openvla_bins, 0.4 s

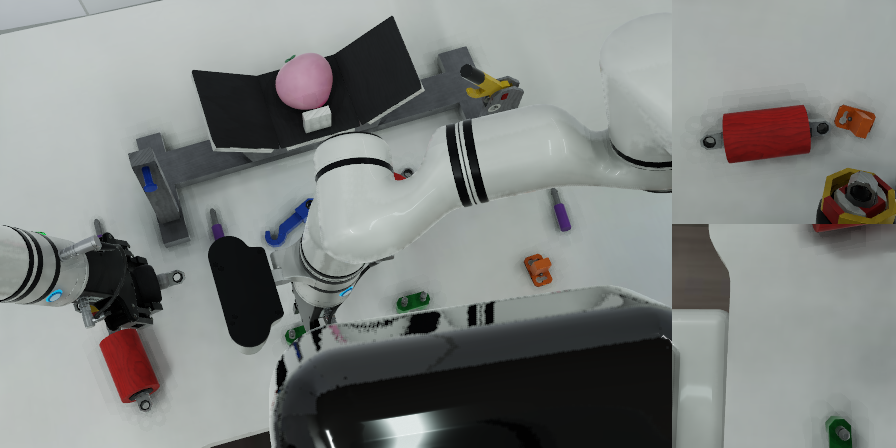R -30 104 899, -14 40 90, -31 -89 35, 31. L -195 62 837, 28 15 95, -35 -90 25, 42. Camera 922, 0 -37 -93

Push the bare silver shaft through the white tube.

125 134 140 128 128 128 147 128 128 128 128 128 128 0
